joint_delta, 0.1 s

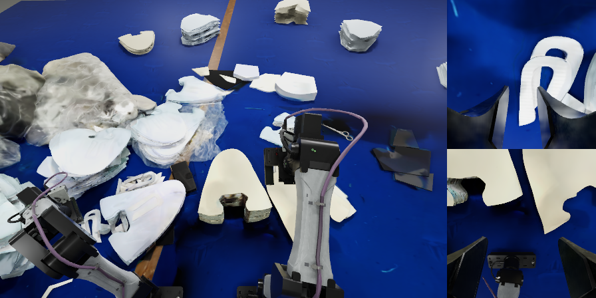R joints -10 86 109 -87 -5 -9, 273 -233 313, 45 -1 -89, 0 -100 0, 87. L joints 56 112 78 -34 8 23, 241 529 46, 32 23 -92, 52 -85 -3, 34. Camera -49 -56 873, 62 1 -78, 0 -100 -1

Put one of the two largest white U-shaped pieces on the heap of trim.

L499497500499504503501
